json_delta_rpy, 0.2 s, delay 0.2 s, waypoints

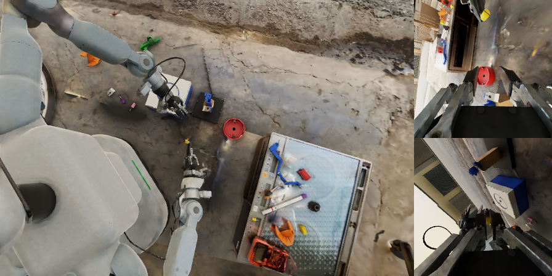R 299 -14 232, 50 81 -31, -59 6 -80, 8. L 354 96 238, 14 -80 -58, -52 44 -73, 37. Camera 319 -126 1253, 6 9 -99, 83 -56 0

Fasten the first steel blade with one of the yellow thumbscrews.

{"right": {"position": {"x": 2.2, "y": -0.6, "z": 2.5}, "rotation": {"roll": 0.1, "pitch": -0.2, "yaw": -0.3}, "grip": 0.00}, "left": {"position": {"x": -12.3, "y": -4.3, "z": 0.6}, "rotation": {"roll": -4.8, "pitch": 11.8, "yaw": 8.5}}}
